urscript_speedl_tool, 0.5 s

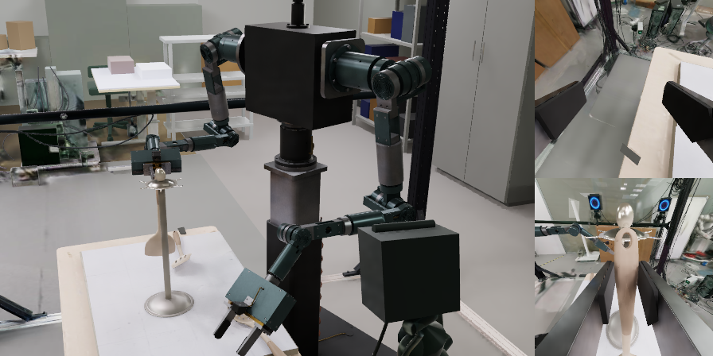R -322 607 1658, 22 14 -96, -97 -1 -23, 21. L -81 799 1127, -57 67 -48, -64 1 77, 80. Base. Camera 978, 0 34 94, 100 0 0

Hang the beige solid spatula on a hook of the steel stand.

speedl(in_tool([-0.017, -0.014, 0.045, 0.00, 0.12, 0.03]), a=5) # right
rq_move(255) # right
speedl(in_tool([0.000, 0.000, 0.000, 0.00, 0.00, 0.00]), a=5) # left
rq_move(0) # left
set_base([0.000, 0.000, 0.000])
